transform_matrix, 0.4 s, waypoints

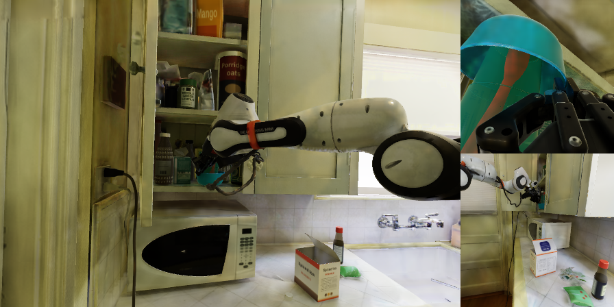R 853 140 419, 70 4 -71, -25 95 -20, 5. Camera 83 508 501, 84 -55 -1, -55 -84 5
matrix: -0.671 -0.248 0.699 0.853 -0.314 0.949 0.035 0.140 -0.672 -0.195 -0.714 0.419; gripper: 0.005

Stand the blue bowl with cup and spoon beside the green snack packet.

matrix: -0.668 -0.250 0.701 0.846 -0.312 0.949 0.041 0.141 -0.676 -0.192 -0.712 0.428; gripper: 0.000
